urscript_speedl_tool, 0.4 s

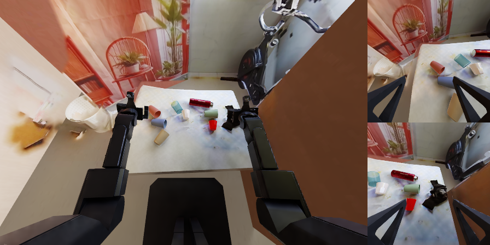R 308 528 383, 10 55 83, 99 -14 -2, 99. L -260 508 392, -10 52 85, 98 18 1, 100. Base. Camera 808, 0 87 50, 100 0 0

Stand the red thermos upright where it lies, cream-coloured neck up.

speedl(in_tool([0.000, 0.000, 0.000, 0.00, 0.00, 0.00]), a=5) # right
rq_move(2) # right
speedl(in_tool([0.000, 0.000, 0.000, 0.00, 0.00, 0.00]), a=5) # left
rq_move(2) # left
set_base([0.046, -0.011, -0.005])
